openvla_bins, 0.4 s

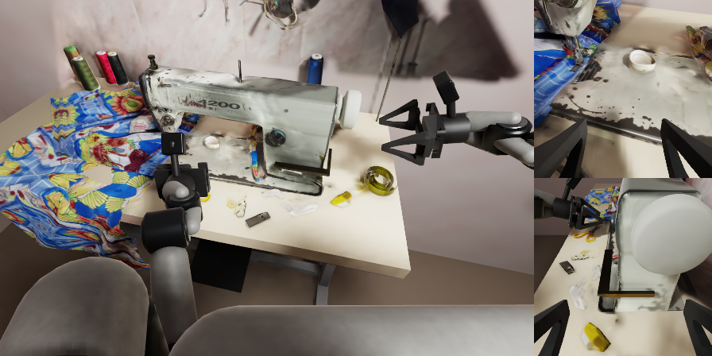R 245 -92 543, -94 2 34, 23 -70 67, 89. L -182 -26 626, -5 -43 90, 100 -4 4, 58. Base. Camera 494, 0 -70 -72

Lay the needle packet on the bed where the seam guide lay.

128 128 128 128 128 128 255 128 128 128 128 128 128 168 117 139 127
